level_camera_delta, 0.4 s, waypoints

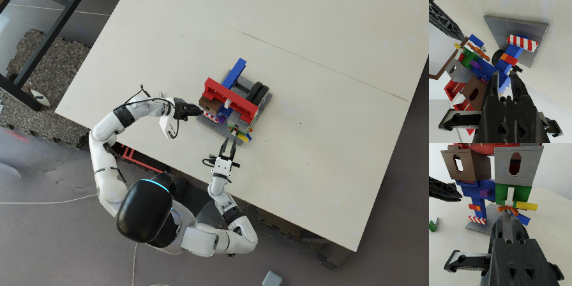R 56 1284 310, 28 -1 96, 96 0 -28, 18. L -52 1267 414, 83 55 12, -48 59 65, 22. Camera 1398, 0 97 23, 100 0 0

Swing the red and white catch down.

R500455491501532501503 L500500500500500500501
